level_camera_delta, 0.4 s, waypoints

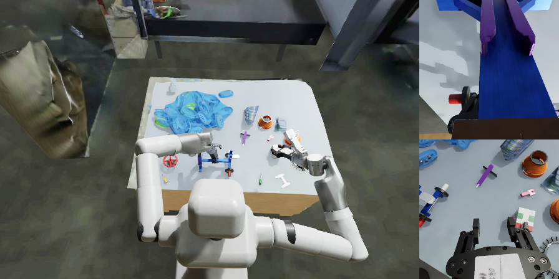R 356 1006 549, -36 64 67, 88 0 47, 40. L 49 1188 569, 27 96 -1, 4 0 100, 15. Camera 1243, 1 86 51, 100 -1 0

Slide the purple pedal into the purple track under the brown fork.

R496505505498507499499 L496488499500500500514
